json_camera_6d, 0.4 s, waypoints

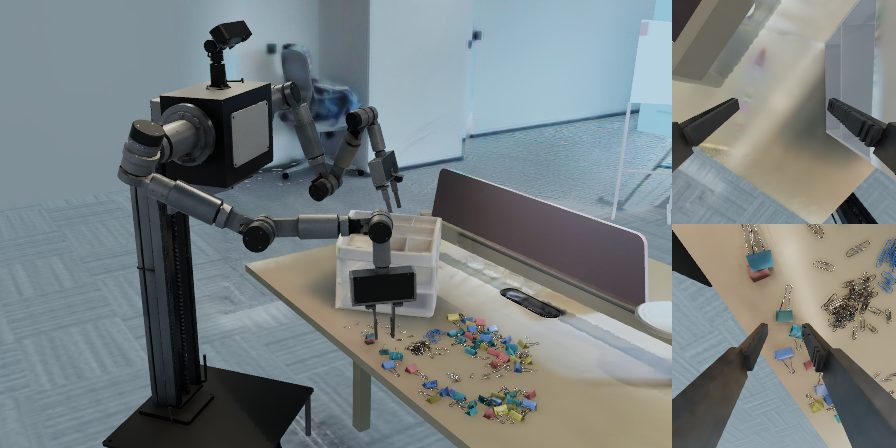R 123 278 1786, 5 94 34, 99 -8 6, 36. L 187 -50 2253, 26 94 21, -33 29 -90, 92. Camera 932, 0 -94 -34
{"right": {"position": [0.123, 0.278, 1.786], "rotation": [-0.086, -0.340, 0.937, 0.995, -0.079, 0.062], "gripper": 0.036}, "left": {"position": [0.187, -0.050, 2.253], "rotation": [0.907, -0.168, -0.387, -0.330, 0.289, -0.899], "gripper": 0.092}}

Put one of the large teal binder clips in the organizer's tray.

{"right": {"position": [0.123, 0.316, 1.800], "rotation": [-0.104, -0.340, 0.935, 0.993, -0.083, 0.080], "gripper": 0.037}, "left": {"position": [0.187, -0.050, 2.253], "rotation": [0.907, -0.167, -0.387, -0.330, 0.289, -0.899], "gripper": 0.092}}
